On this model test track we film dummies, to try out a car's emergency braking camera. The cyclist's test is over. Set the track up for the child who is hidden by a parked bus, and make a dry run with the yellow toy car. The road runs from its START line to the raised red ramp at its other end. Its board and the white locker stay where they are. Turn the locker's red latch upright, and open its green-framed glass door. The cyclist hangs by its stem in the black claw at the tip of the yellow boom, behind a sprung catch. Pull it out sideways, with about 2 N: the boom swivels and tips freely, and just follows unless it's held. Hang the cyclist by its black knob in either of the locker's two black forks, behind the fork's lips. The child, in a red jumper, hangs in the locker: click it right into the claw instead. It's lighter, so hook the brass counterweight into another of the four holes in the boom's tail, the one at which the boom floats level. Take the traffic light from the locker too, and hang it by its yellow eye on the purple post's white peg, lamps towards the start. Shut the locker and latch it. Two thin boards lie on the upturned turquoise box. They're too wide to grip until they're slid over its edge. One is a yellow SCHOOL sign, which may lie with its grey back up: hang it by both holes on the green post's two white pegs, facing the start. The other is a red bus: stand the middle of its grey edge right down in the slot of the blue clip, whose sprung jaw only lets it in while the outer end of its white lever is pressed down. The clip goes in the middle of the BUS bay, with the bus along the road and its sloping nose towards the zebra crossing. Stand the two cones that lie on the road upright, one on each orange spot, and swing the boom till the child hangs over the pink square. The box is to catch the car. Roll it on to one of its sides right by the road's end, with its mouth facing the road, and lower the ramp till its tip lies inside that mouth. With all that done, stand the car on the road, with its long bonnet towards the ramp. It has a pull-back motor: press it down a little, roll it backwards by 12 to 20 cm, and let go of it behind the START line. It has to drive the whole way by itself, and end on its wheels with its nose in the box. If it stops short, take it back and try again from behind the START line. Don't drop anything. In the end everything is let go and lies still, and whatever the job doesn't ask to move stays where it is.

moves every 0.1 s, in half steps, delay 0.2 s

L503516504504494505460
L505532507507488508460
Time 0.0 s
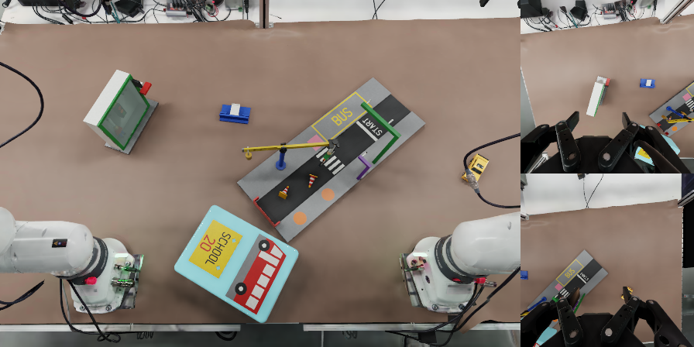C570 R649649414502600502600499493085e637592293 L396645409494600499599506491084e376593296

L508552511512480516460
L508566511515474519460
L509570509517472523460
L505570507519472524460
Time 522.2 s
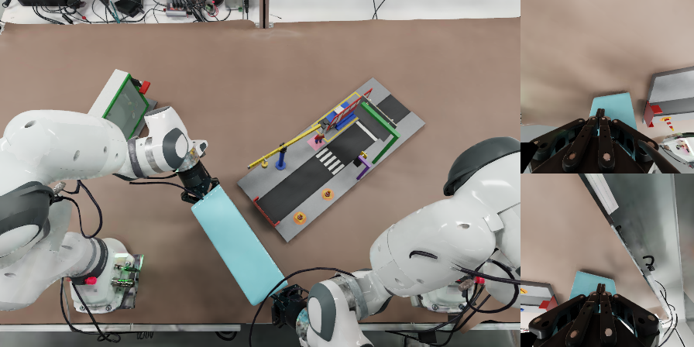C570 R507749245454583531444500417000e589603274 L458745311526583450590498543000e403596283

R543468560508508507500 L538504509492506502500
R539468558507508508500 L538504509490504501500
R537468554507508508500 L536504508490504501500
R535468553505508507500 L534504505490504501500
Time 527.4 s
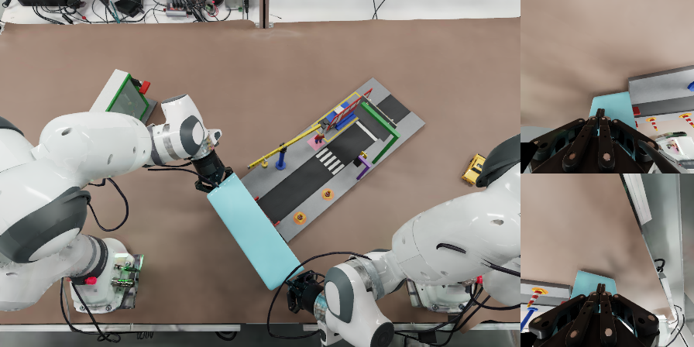C570 R517749253454583531445500417000e596599274 L467744319526582450590497543000e412600283

R548482433 L468494551
R552458433496502498500 L456482567
R550434445497502496500 L448472579
R542402477497504496500 L449452577504504502500
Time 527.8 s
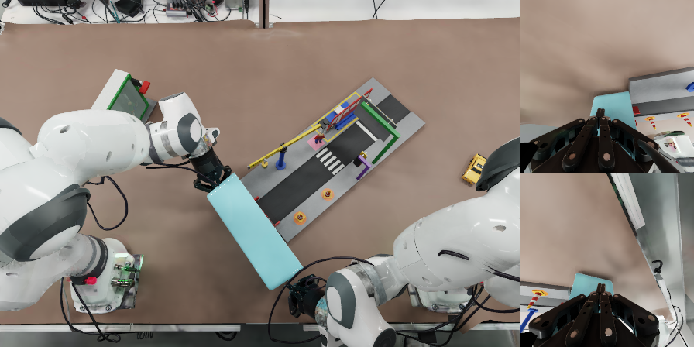C570 R519748247455584530443499418000e599597272 L465743321527581449590498544000e411600283

R535380499497504496500 L457434570504504500500
R530372512496504498500 L467426557
R531374519498504499500 L474424547
R532384520498504499500 L483444536
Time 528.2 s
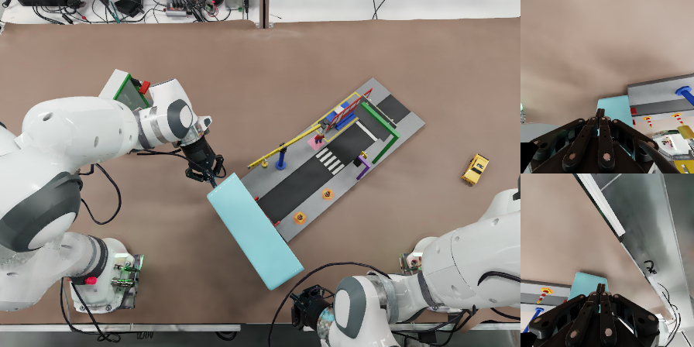C570 R519733244462588529439500421000e613593265 L459735329527582449590497543000e405598286

R533394518496504498500 L487464527
R532398513496504498500 L488484523504502505500
R528400511495506497500 L485498519505504507500
R527432508 L484502521505504507500
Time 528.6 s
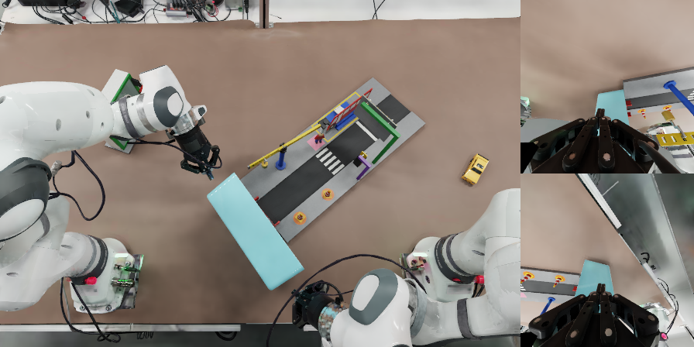C570 R520718246465589528436499423000e630589261 L459729330530580448590495544000e399595287

R527432505497504496500 L483502523507502508500
R525430504497504494500 L488500523505502507500
R521446500498502495500 L493500521504500505500
R516432500497502496500 L498500517
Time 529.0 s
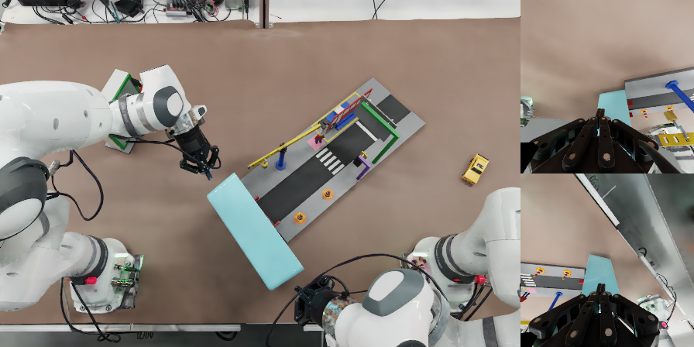C570 R521707249468591527433499426000e641589260 L458729331526582448591497542000e399595287

R516424500497504494500 L499502511
R516432500497504494500 L498504508
R514422499495504493500 L497504505
R515418497495504493500 L498504504
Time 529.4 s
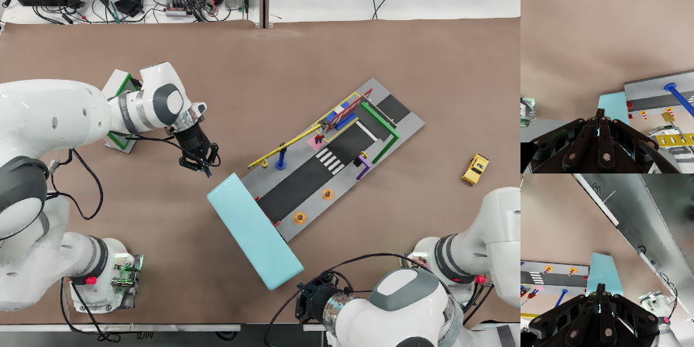C570 R521697251471592526431499428000e646590261 L458729333526582450591497542000e399595287

R515436494494502494500
R514430496494504494500
R514426499492506493500
R515434497492506493500
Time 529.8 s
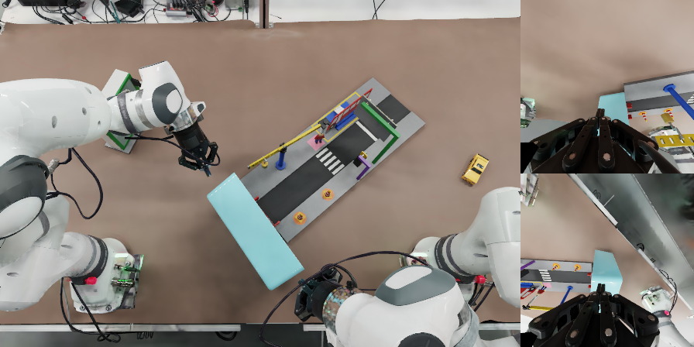C570 R521686252474593525428499430000e650590263 L457729333526582450590497543000e399595287

R511426501490510493500
R511422506487512491500
R509434505489512492500
R505438512485516494500
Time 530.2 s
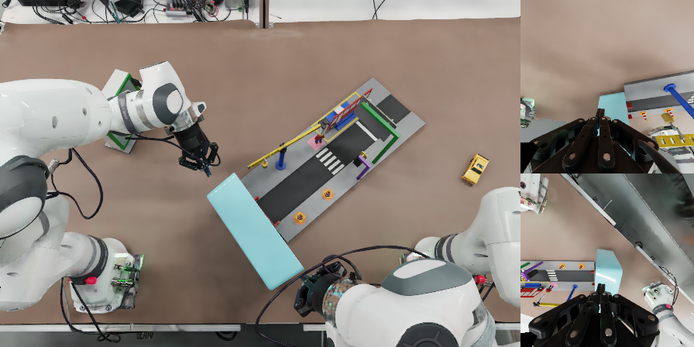C570 R521674255479595523424499435000e652590263 L457729333526582450591497542000e399595287

R503444520483522493500
R503454529481528494500
R498460533481532494500
R495470534480534496500
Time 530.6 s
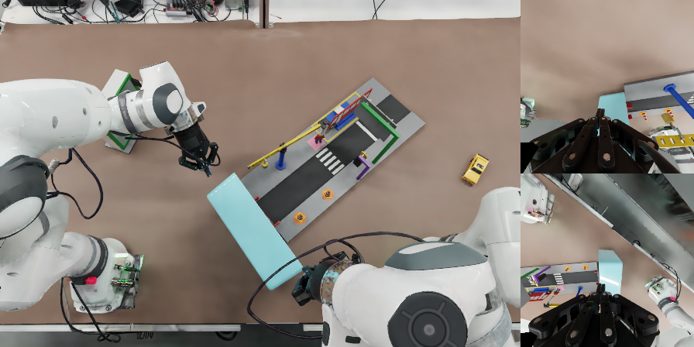C570 R521665260483597518418496444000e651590264 L457729333526582450590497543000e399595287

R492480532481536494500
R491492516485526494500
R489498512485524494500
R488502509487524495500
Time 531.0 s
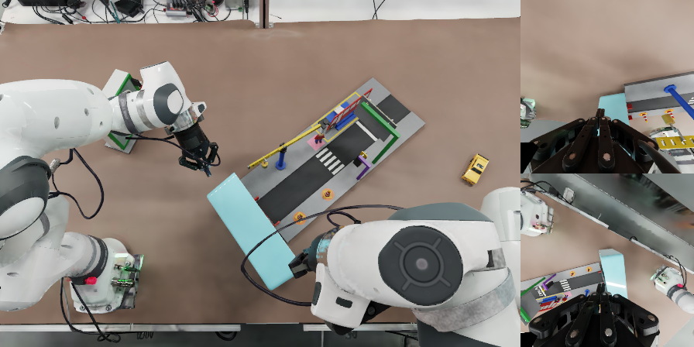C570 R521659268487598511410493458000e651590265 L457729333525583450591498542000e399595287

R488502509487524495500
R491504504489520496500
R490504501489516496500
R492506498490516497500
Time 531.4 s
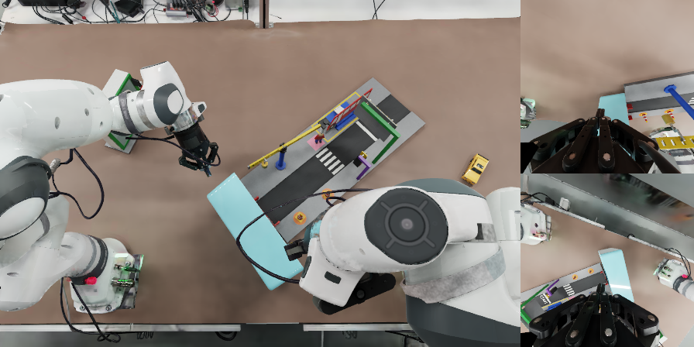C570 R520658272488599508406491468000e649590265 L457729333525583450591498542000e399595287

R491506500490516497500
R493506501490516497500
R493504501489516496500
R492506498491514495500
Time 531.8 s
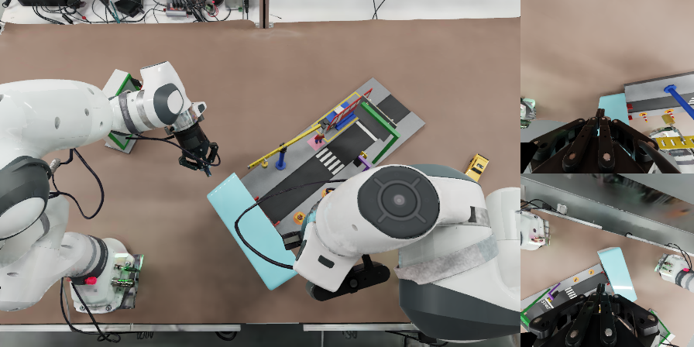C570 R519658275488599505404490476000e648590266 L457729333525583450591498542000e399595287

R493506492493510496500
R492506486495506497500
R493508483496504495500
R493506483496504495500
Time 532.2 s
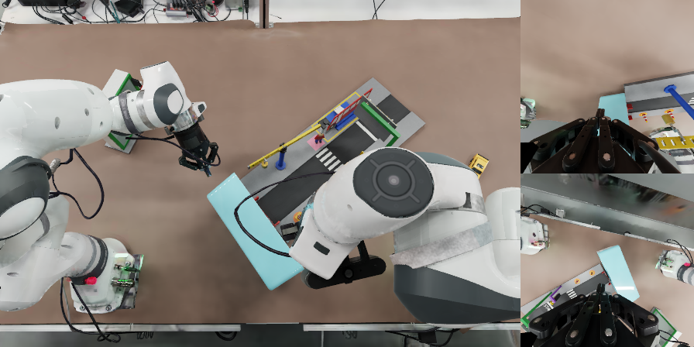C570 R519658276489599503403490479000e647589266 L457729333525583450591498542000e399595287

R493506483
R494506485
R495504488
R498502495
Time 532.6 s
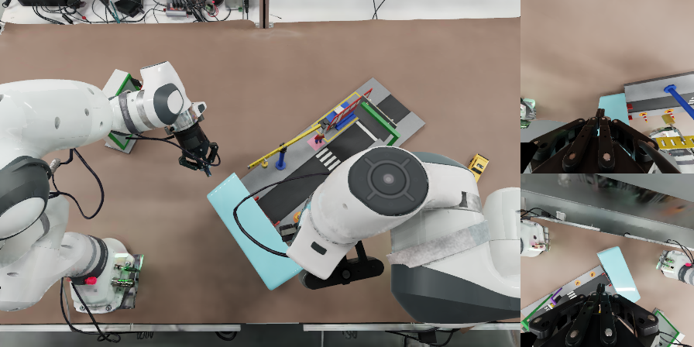C570 R519658275490600501402491481000e646589266 L457729333525583450591498542000e399595287

hold
hold
hold
hold
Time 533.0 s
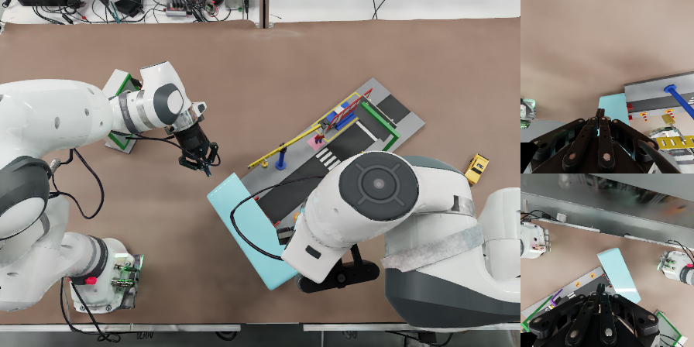C570 R518659274491600501402492481000e644589265 L457729333525583450591498542000e399595287

hold
R500500513495510502500
R498500529490520501500
R494500545486528501500
R491500554484534500500
R488500555484534500500
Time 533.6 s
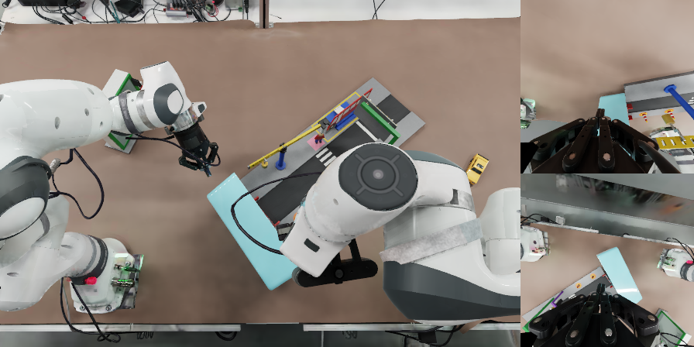C570 R518659277491600499401491489000e644589265 L457729333525583450591498542000e399595287

R486502551482534499500
R482504549483534498500
R482506549481536497500
R483510552480536498500
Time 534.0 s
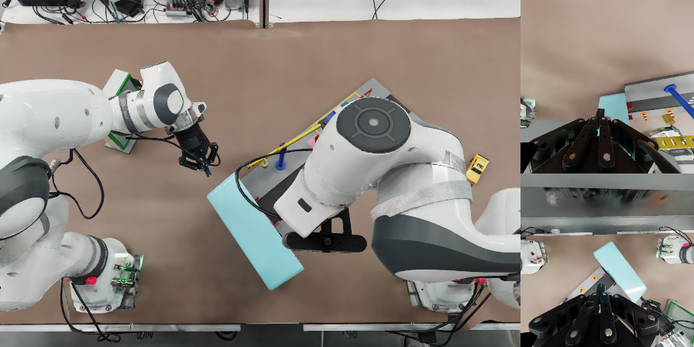C570 R517658285490599492401490508000e642589266 L457729333525583450591498542000e399595287

R482512554480536498500
R484516555480536498500
R482520554482536499500
R481526551481536501500
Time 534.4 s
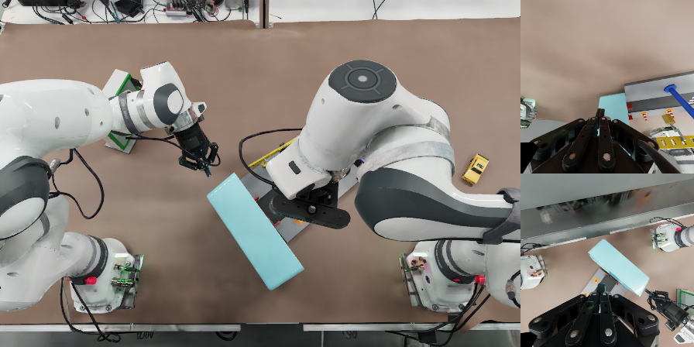C570 R516659293488598484404493528000e639589268 L457729333525583450591498542000e399595287

R479532550483534502500
R480546553482534504500
R480558553481536506500
R485578549481534506500
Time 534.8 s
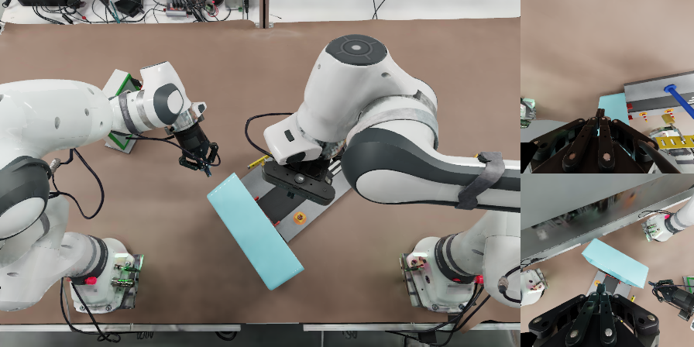C570 R514663300484596476411497545000e636589270 L457729333526583450591498542000e399595287

R490594543483530507500
R495582529488522505500
R499586522492516507500
R499588518492514507500
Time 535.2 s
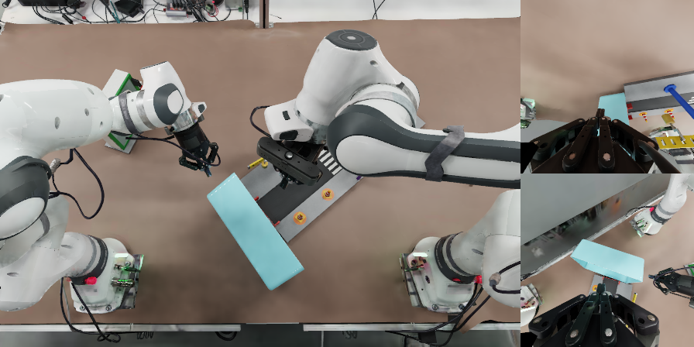C570 R511673307478593470419500559000e632589273 L457729333526583450591498542000e399595287

R501574514493510508500
R506582515495506509500
R505588516495506509500
R507574513498504508500
